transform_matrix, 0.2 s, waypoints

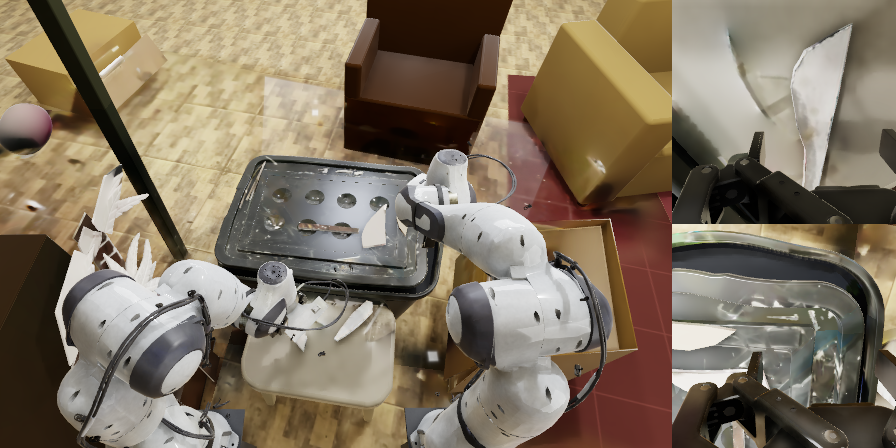R 534 -310 185, 0 0 -100, -100 9 0, 88. L 320 110 24, 0 0 -100, -76 65 0, 88. Camera -95 -40 1177, 56 0 -83, -1 -100 -1
right matrix: -0.089 -0.996 0.005 0.534 -0.996 0.089 -0.001 -0.310 0.001 -0.005 -1.000 0.185; gripper: 0.088
left matrix: -0.652 -0.758 0.001 0.320 -0.758 0.652 -0.003 0.110 0.002 -0.003 -1.000 0.024; gripper: 0.088

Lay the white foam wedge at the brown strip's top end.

right matrix: -0.088 -0.996 0.007 0.534 -0.996 0.088 -0.002 -0.310 0.001 -0.007 -1.000 0.185
left matrix: -0.646 -0.763 0.001 0.320 -0.763 0.646 -0.003 0.111 0.002 -0.003 -1.000 0.019; gripper: 0.059
